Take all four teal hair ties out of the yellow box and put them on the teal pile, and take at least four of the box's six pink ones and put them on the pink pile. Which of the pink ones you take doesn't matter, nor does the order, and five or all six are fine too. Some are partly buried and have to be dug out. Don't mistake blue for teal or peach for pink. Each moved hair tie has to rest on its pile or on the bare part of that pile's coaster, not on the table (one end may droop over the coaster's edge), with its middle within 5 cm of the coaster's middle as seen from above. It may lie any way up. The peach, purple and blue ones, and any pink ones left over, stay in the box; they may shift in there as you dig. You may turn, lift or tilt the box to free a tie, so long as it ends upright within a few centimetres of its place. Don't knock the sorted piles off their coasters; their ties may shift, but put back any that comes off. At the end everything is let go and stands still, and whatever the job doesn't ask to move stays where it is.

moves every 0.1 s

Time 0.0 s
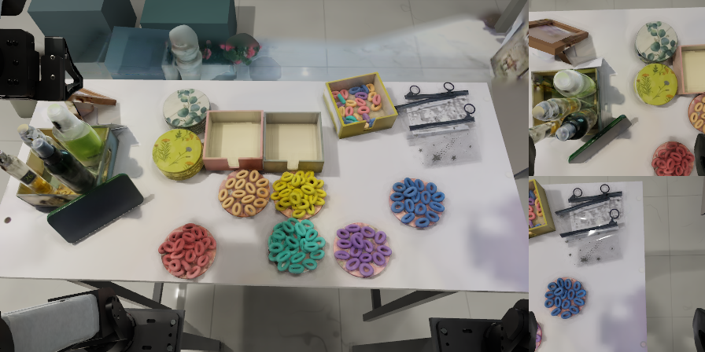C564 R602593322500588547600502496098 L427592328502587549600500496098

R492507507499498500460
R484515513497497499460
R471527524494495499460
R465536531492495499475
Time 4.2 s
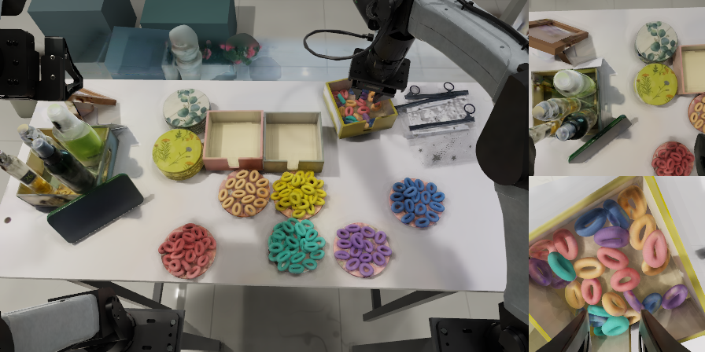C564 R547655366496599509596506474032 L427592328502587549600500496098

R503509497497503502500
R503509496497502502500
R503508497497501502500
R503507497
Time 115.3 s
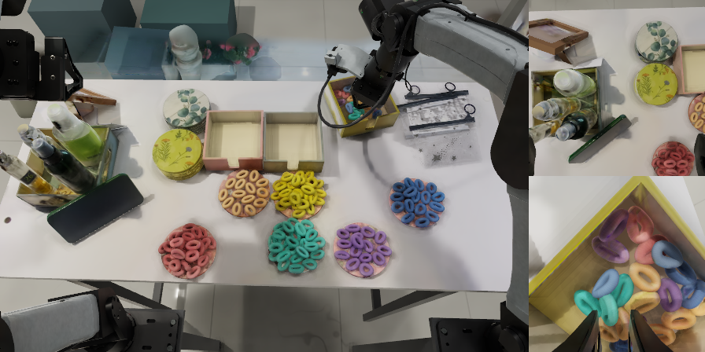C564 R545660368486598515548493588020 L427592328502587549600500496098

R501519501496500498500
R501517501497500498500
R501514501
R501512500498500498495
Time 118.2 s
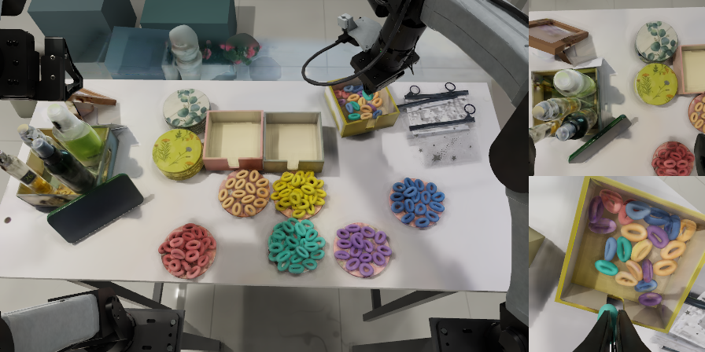C564 R546645364493599511584500555006 L427592328502587549600500496098

R496500498499504500500
R496499498
R495498499
R496498499
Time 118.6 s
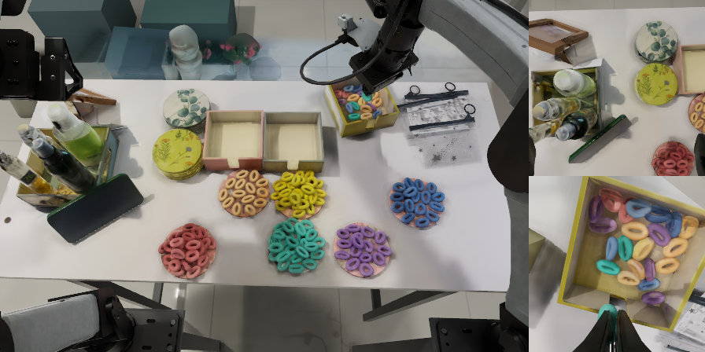C564 R545645363493599511585500553006 L427592328502587549600500496098

R497499499
hold
hold
hold
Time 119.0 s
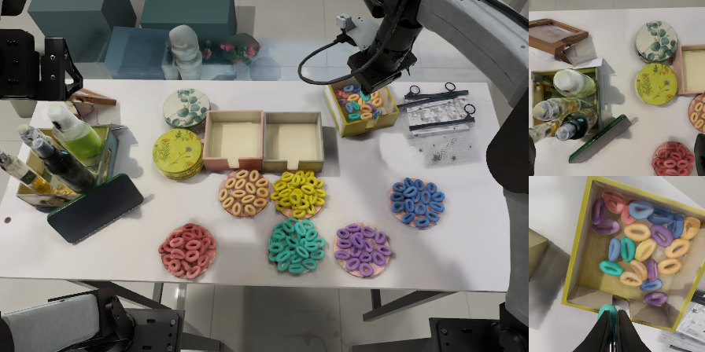C564 R545645363493599511585500552006 L427592328502587549600500496098

R494501489
R488501478499501500500
R479502459498502500500
R472494449499503501500
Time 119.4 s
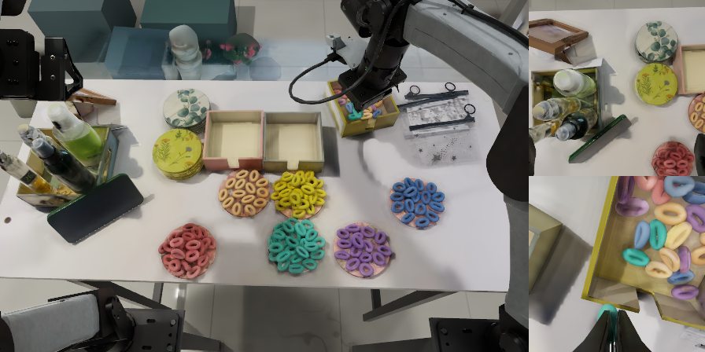C564 R540650354495600506585501553006 L427592328502587549600500496098

R468487443501504502500
R468488441501505502500
R469492440500506501500
R470496440499507501500
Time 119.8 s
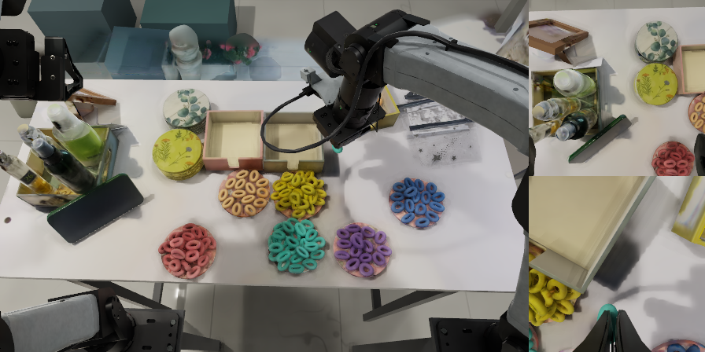C564 R530649337495600505585501553006 L427592328502587549600500496098

R471498441499508501500
R472497441499508501500
R472497442499509502500
R471497442499509502500
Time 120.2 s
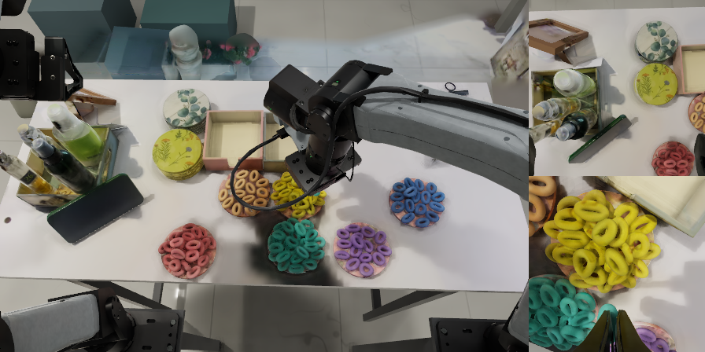C564 R518650316496600502586502551006 L427592328502587549600500496098

R476499450499508502500
R480501457499508502500
R488510470500507502500
R493518478500506502500
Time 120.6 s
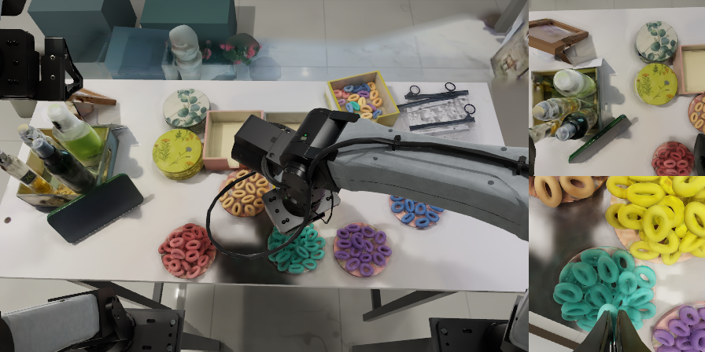C564 R508653301496600502588503547006 L427592328502587549600500496098

R500519486500505501500
R503518491500503500500
R505511495
R506507496
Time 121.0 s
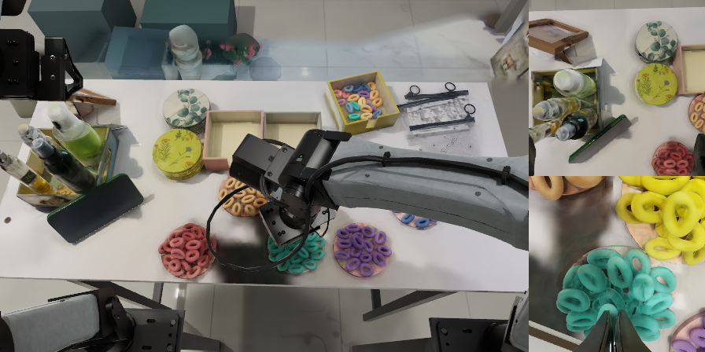C564 R507657298495600502590504544006 L427592328502587549600500496098

R506505497500501499514
R505504497500500499509
R505504497
R505504497
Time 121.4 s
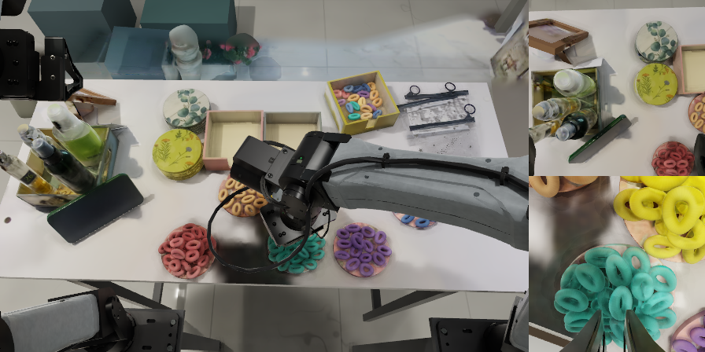C564 R508658298495600502590503543015 L427592328502587549600500496098

R504502498
R502500499
R501498500
R500497500
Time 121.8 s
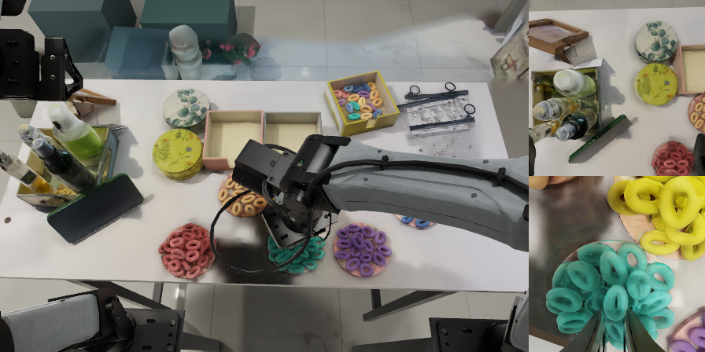C564 R509659297496600502590502544015 L427592328502587549600500496098

R500497501
R499497501
R499497501
R499497501
R499497501
hold
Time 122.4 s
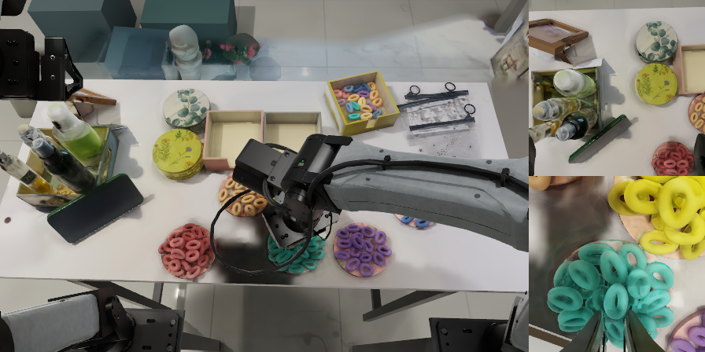C564 R509659297496600502590503544015 L427592328502587549600500496098

hold
hold
R499487501502500504500
R499474502504500507500
R508471519506501507500
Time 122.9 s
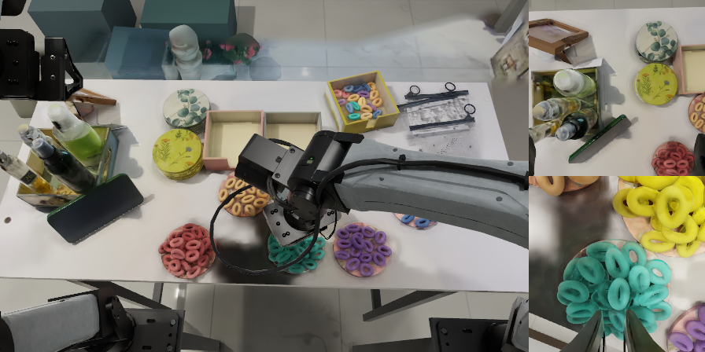C564 R508655298492600504590505544015 L427592328502587549600500496098

R517476536507502505500
R528492553507503499510
R533500564507502496510
R532502567507501495505
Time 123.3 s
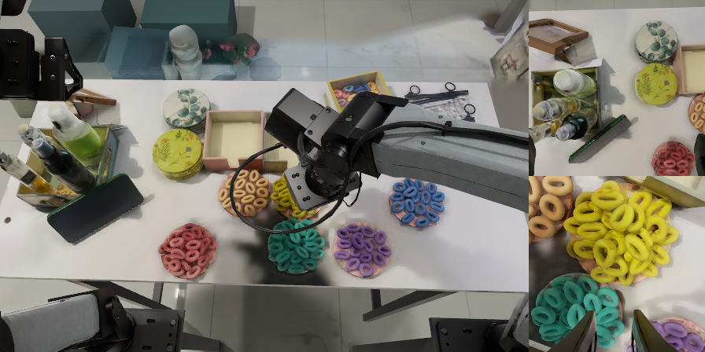C564 R517649313489599513592505538024 L427592328502587549600500496098

R529503570508500495500
R528506570507499494500
R529507570506499493500
R530507571506499493495
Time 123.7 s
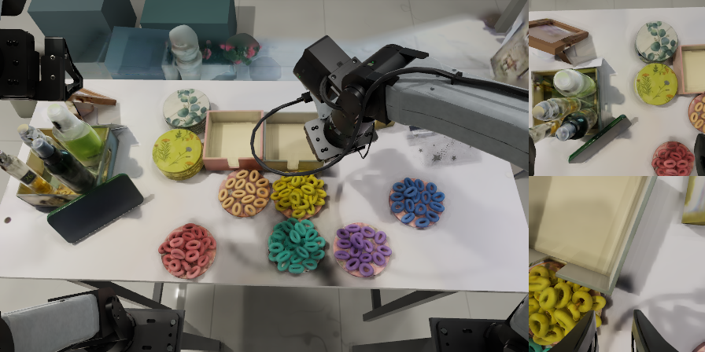C564 R525649333493598520594499535024 L427592328502587549600500496098

R531507570506500493495
R532508567506500493495
R531508564506500493500
R526513553504499494500
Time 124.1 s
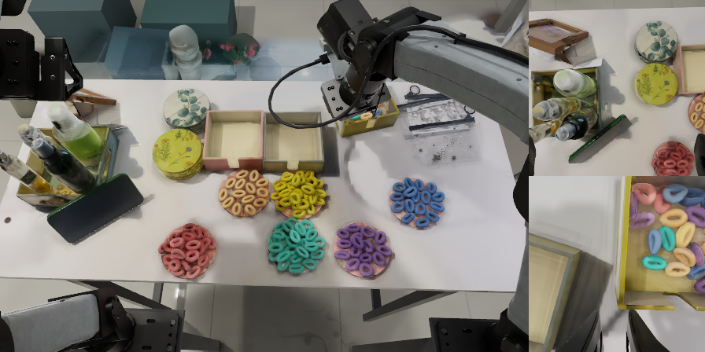C564 R535649356499596529595492531018 L427592328502587549600500496098

R521517544502499495500
R515524534501498496500
R512528529500498498500
R509523518
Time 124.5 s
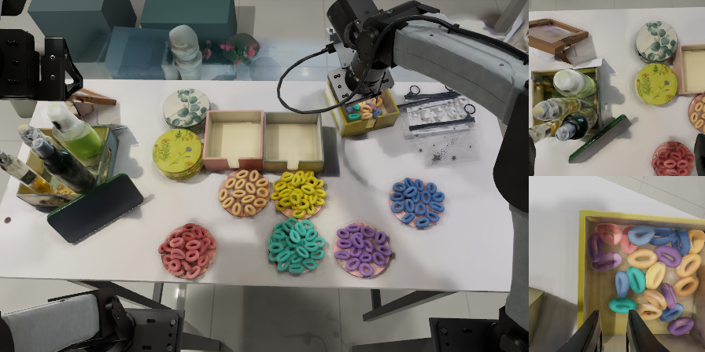C564 R539653365501595531594489531018 L427592328502587549600500496098

R506516512
R503509509
R501508508
R501508508
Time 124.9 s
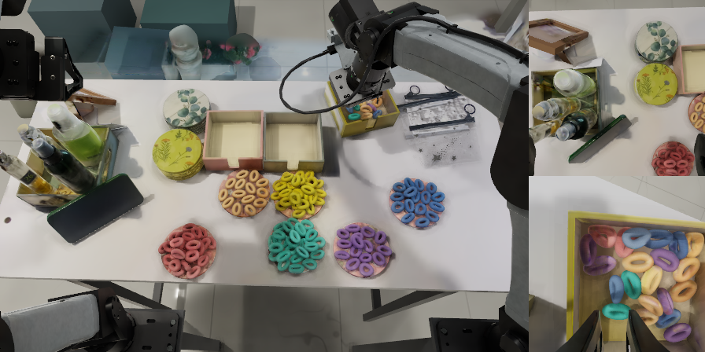C564 R540655367502595531594488532018 L427592328502587549600500496098

R501508508
R502508505
R502506503
R500503501
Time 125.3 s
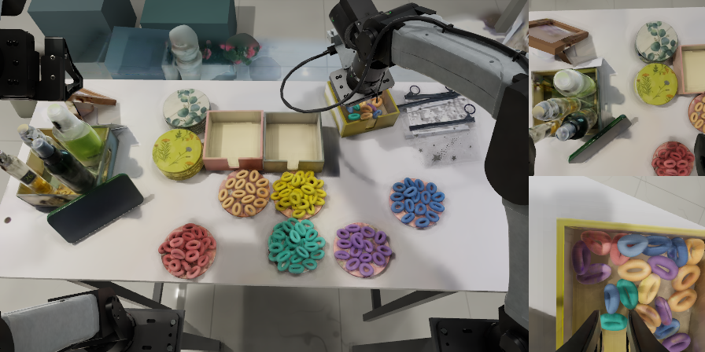C564 R541657368503595530594487532018 L427592328502587549600500496098

hold
hold
hold
R500507501499501499500
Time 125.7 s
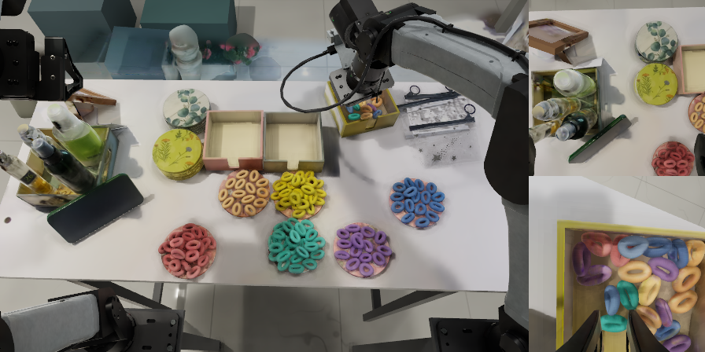C564 R541657368502595530594488532018 L427592328502587549600500496098

R502512502498502498500
R503514502498502497500
R503514500498502497500
R504511499498502497500
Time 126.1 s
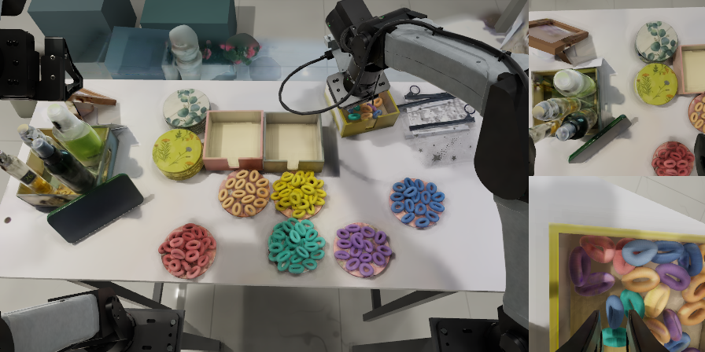C564 R541662369503596528594487533018 L427592328502587549600500496098

R503509500499502498500
R503508500499502498500
R504509500499502497500
R503509500499502497500
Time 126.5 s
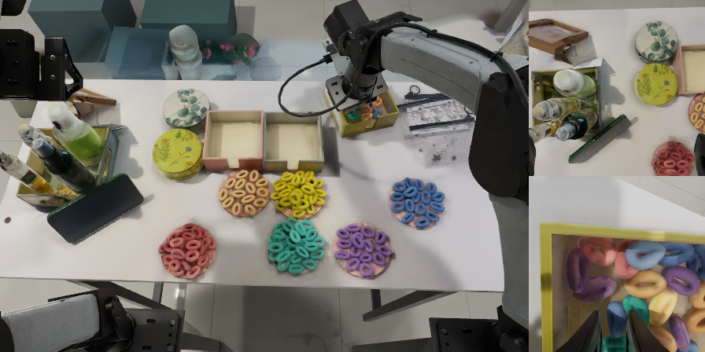C564 R541664369504596526594487533018 L427592328502587549600500496098

R503508500499502498500
R504505499500502498500
R503502499
R504502499500502498495
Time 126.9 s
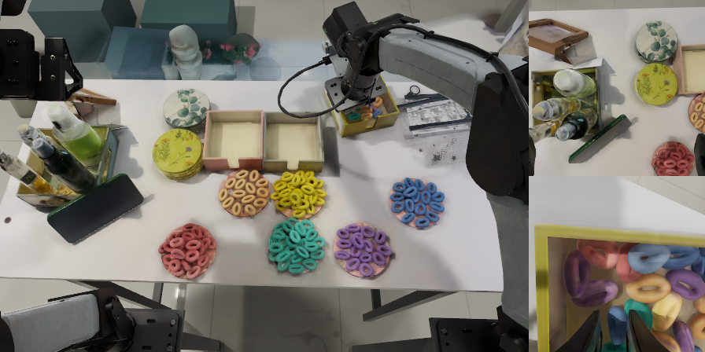C564 R541665369504596526594487533018 L427592328502587549600500496098

R504502499500502498495
R503502498500502498495
R502502498499502498495
R502502498499501499495
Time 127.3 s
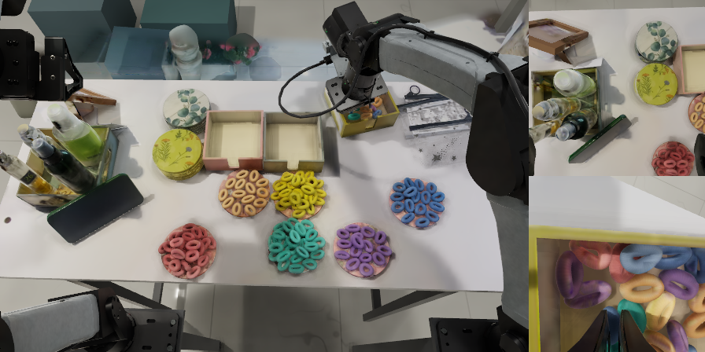C564 R541665370506596527594486532008 L427592328502587549600500496098

R501502498
R500502498
R500502498
R500502498
R500502499
R500502499
R500502499
R500502499
R500502499
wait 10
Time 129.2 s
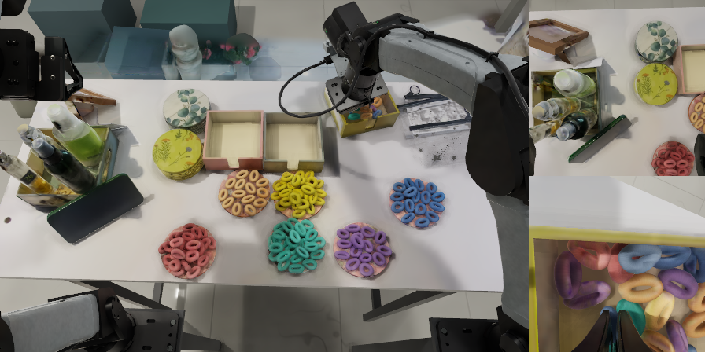C564 R542665370506596527594485531006 L427592328502587549600500496098

R500494500501500500495
R499486502503500501495
R499476502505500502500
R498466503507500503500
R499454501509500504500
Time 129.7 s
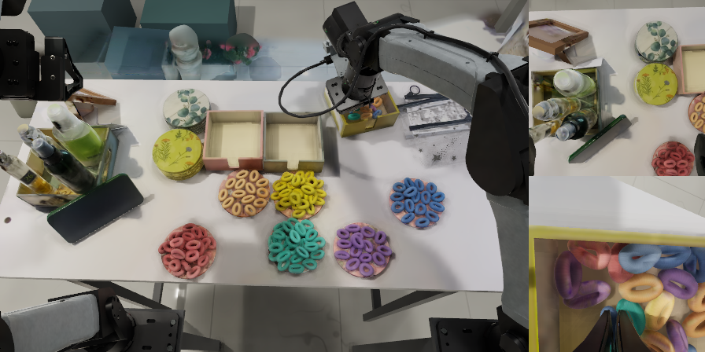C564 R542665370506596527594486531005 L427592328502587549600500496098

R499442500511500505507
R500439498502501507500
R501443496491501509500
R498452503489501510500
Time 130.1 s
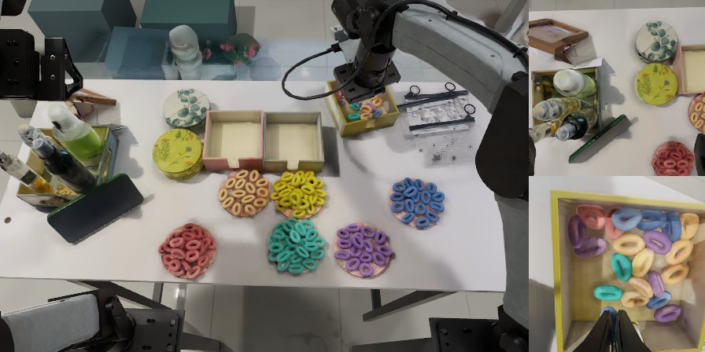C564 R543652366504598517594491532006 L427592328502587549600500496098

R496467510492501511500
R495484507495500508500
R493489505500499506500
R494487505504499504500
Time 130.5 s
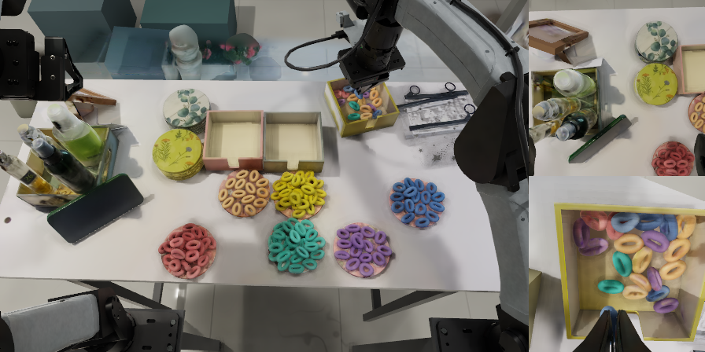C564 R543650367499600508595499530006 L427592328502587549600500496098

R496484504504499503500
R497484504504499503500
R497483505505499502500
R499486504504499502500
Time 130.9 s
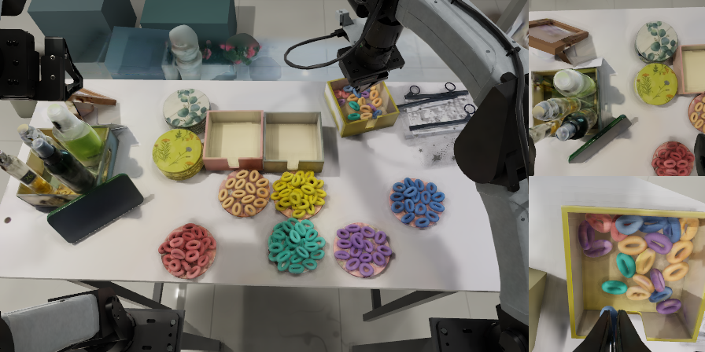C564 R542649367497600508595500530006 L427592328502587549600500496098

R499487503504499501500
R499487502503499501500
R500488502503499501500
R500488502503499501500
R500492500
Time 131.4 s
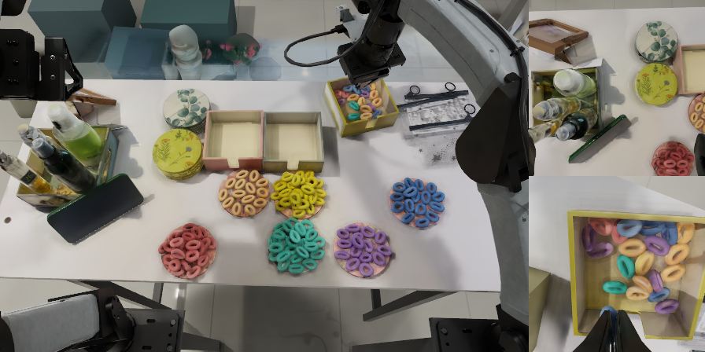C564 R542647368496599511595500531006 L427592328502587549600500496098

R500495500
hold
R501502500
R501503500
R501503500
R500503500
R501503500
R501503500
R500502500
R501502499
R501502499
R500503499
R500503499
R504506502500494499500
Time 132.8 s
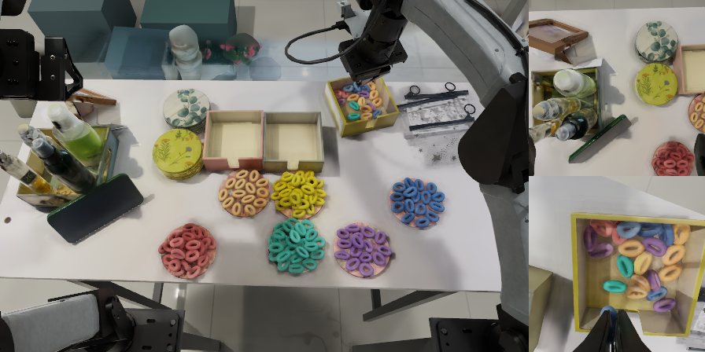C564 R542645368496599512595500532006 L427592328502587549600500496098

R508509504500487498500
R515514506499477496500
R520518509500469494500
R521523511500464493500
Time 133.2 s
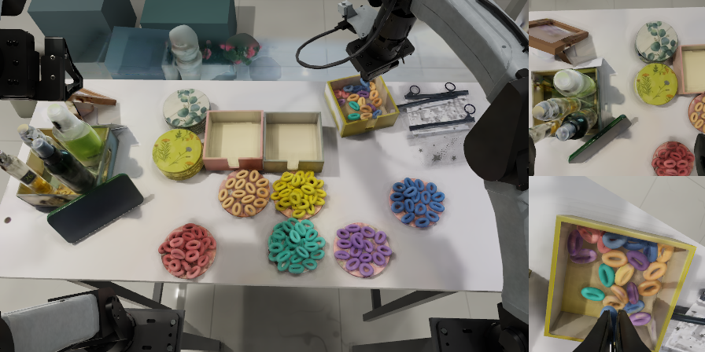C564 R547646372495599515587497550006 L427592328502587549600500496098

R521528509499461492500
R518531507498464492500
R514534504496467492500
R509541500495478494500
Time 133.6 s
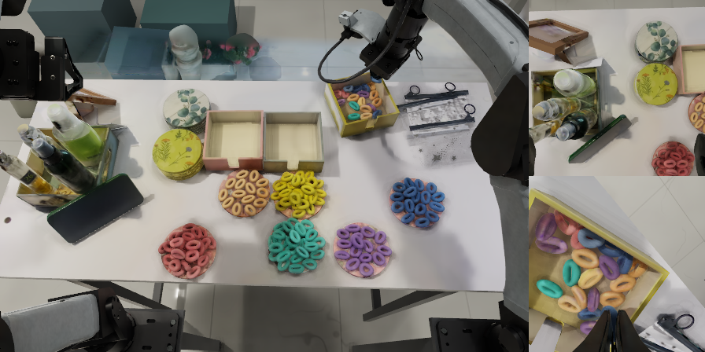C564 R552650376496599517566490575006 L427592328502587549600500496098

R505546498495486496500
R503544494495493497500
R503539493494496497500
R502527493495498498500
